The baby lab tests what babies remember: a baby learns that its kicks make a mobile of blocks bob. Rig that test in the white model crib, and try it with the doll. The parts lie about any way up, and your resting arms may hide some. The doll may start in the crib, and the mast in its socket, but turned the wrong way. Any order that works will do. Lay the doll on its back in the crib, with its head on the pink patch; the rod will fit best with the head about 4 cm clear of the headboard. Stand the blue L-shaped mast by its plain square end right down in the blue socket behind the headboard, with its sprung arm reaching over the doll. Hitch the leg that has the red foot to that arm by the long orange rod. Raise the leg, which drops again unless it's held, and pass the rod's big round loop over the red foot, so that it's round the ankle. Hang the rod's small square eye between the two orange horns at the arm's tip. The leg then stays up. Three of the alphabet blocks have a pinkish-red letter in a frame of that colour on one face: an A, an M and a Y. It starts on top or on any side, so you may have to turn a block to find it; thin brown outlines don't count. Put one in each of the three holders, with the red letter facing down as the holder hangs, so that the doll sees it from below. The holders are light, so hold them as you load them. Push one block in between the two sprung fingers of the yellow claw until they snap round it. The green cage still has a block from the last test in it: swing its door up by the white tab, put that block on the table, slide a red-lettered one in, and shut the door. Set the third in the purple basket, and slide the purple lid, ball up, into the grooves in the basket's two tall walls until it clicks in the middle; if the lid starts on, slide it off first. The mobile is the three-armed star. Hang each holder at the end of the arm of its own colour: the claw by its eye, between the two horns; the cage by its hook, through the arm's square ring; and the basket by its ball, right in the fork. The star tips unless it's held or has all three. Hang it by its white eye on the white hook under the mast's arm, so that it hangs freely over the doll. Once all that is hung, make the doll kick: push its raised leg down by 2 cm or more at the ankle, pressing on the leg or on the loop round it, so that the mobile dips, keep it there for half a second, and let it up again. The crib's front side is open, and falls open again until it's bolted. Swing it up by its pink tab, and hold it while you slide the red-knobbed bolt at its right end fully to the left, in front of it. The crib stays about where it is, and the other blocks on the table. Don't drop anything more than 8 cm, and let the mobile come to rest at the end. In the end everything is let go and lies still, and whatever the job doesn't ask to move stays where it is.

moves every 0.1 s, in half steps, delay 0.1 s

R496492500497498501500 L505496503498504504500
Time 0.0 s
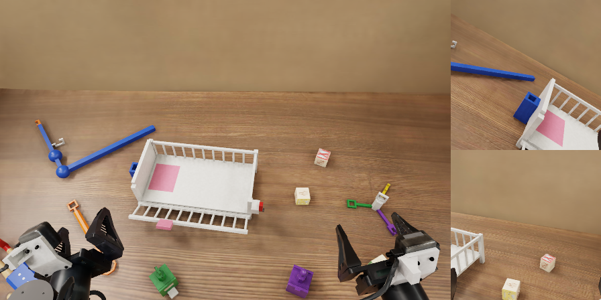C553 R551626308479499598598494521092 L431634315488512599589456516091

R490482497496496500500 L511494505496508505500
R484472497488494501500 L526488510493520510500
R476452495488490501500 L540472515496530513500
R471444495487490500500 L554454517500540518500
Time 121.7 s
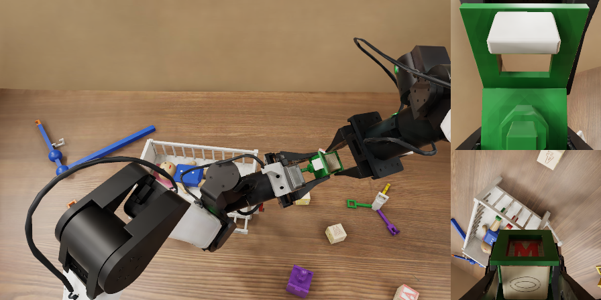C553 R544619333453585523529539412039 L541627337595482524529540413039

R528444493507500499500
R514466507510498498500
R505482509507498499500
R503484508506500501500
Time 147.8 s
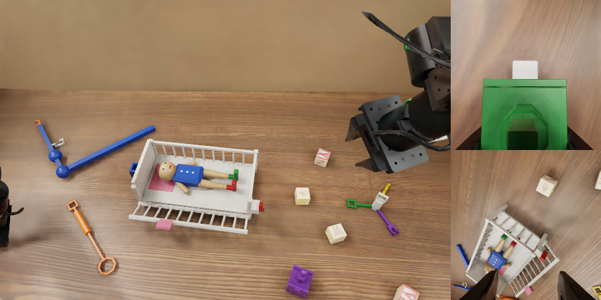C553 R547611332474590534530541414039 L364669317451586488469495595039

L510528471489498495490
L509520478491498496490
L504510487
L501504494
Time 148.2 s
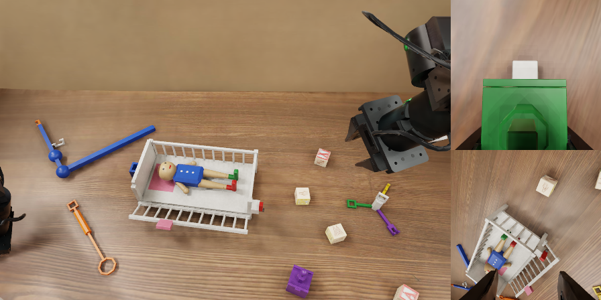C553 R547611332474590534530541414039 L365672314453587484468500595039

L502502496
hold
hold
L501500498500500500531
L501500498500500500531
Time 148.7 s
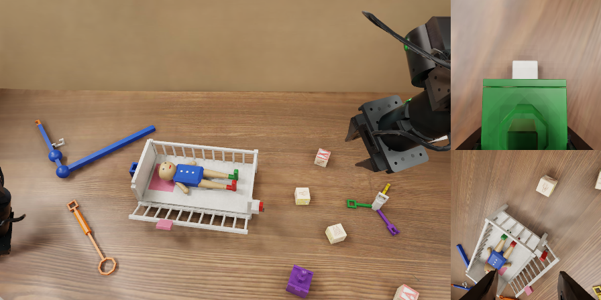C553 R547611332474590534530541414039 L365672314453587484467500595059

L501500498500500500519
hold
L505484507502502501500
L510470516505502503500
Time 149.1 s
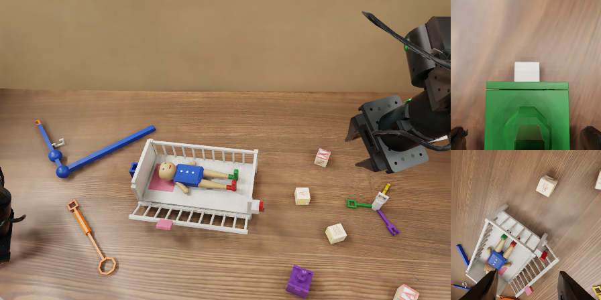C553 R547611332474590534530541414039 L365672313453587483467501595068

L516454521507502503500
L517440528508502506500
L516426536512502508500
L512418544515502510500
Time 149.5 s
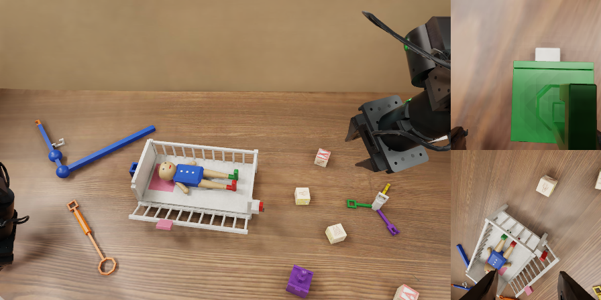C553 R547611332474590534530541414039 L370670312456587479468506594068

L514416540515500510500
L521418535512500508500
L513436533514500509500
L501450534515500510500
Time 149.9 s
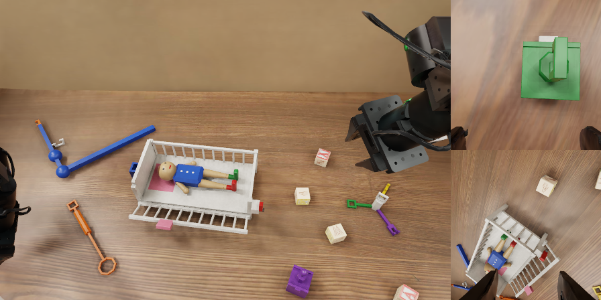C553 R547611332474590534530541414039 L374663313456587478468507594068

L494460530514500507500
L493462528514502507500
L492462530514502507500
L493464528514502507500
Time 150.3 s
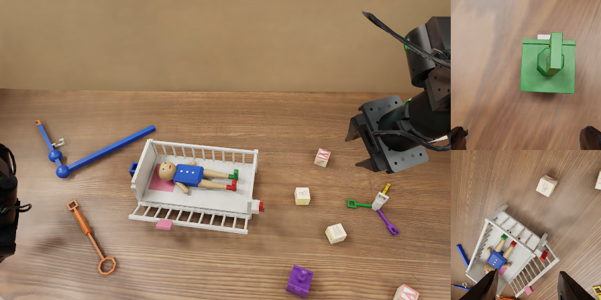C553 R547611332474590534530541414039 L374662313455587479467506594068

L494468526513502506500
L498480517507502503500
L501494507
hold
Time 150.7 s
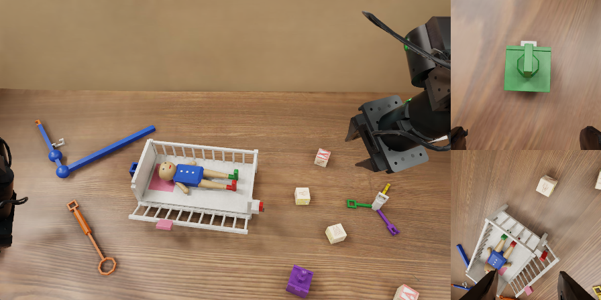C553 R547611332474590534530541414039 L373658316453587484468500595068

hold
hold
R486512484496496498525
R471524468492492498525
R456538450489486495512
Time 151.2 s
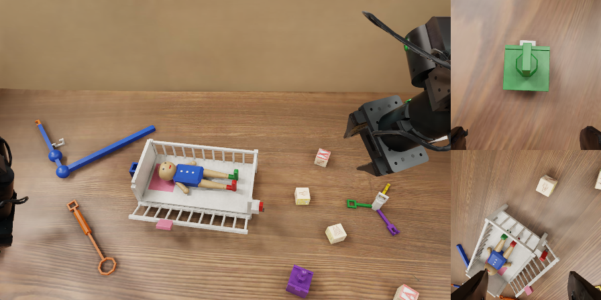C553 R546611330474591533531540414063 L373658316453587484468500595068

R446548442487482494500
R450548447490482493500
R451548450491484491500
R449548449489482490500
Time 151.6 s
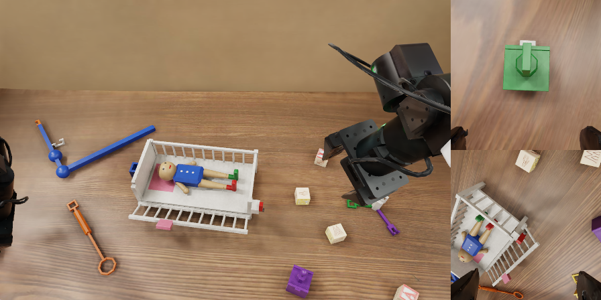C553 R537617321473593525542535416063 L373658316453587484468500595068

R446548447490482488500
R445550449490482488500
R446550447490482488500
R448550448490482488500
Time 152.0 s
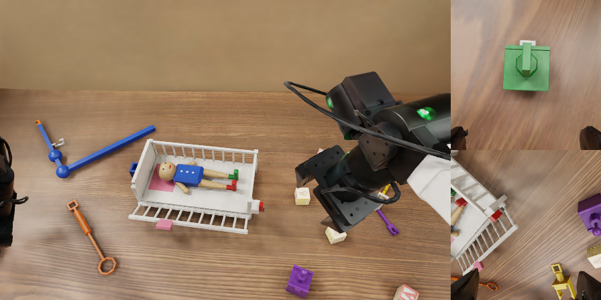C553 R527624312474595517554528420063 L373658316453587484468500595068

R448550448492482489500
R448550448492482489500
R448550446491484487500
R448550448491484487500
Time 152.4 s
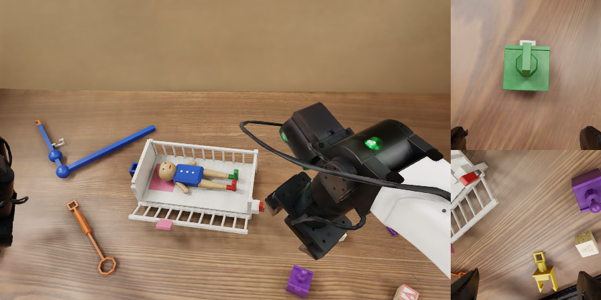C553 R516630302477597509565522428063 L373658316453587484468500595068

R447554450491484487500
R448560448489484486500
R468552465489490486500
R468552465489490486500
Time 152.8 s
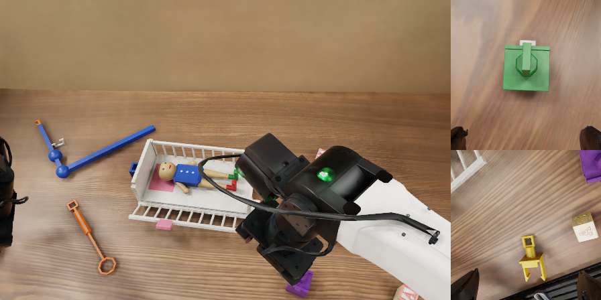C553 R508635295479598504573518434063 L373658316453587484468500595068

R459554460491488487500
R448560448489484486500
R447562445487484485500
R448562446489484486500
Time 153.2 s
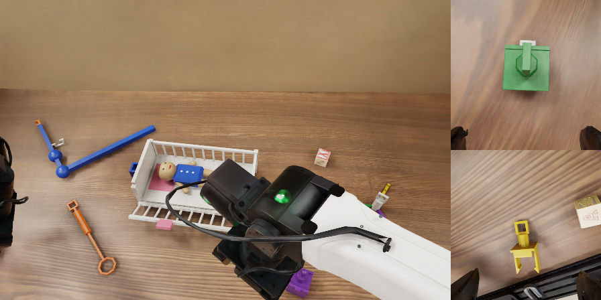C553 R498641287483599498580512441063 L373658316453587484468500595068

R459552456491488487500
R461548457492488489500
R457546457492488489500
R467536468494490490500
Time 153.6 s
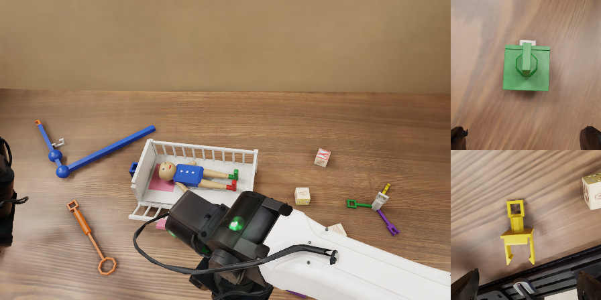C553 R492646281487599494584508447063 L373658316453587484468500595068

R467532471495492493500
R464524474496492498500
R467522477496492498500
R471524477495492496500
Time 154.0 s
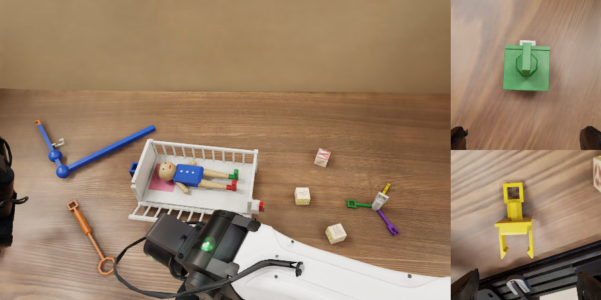C553 R488650277490599491587504451063 L373658316453587484468500595068

R470522479495492496500
R473520478495494497500
R474520481495494497500
R477518482496496498500
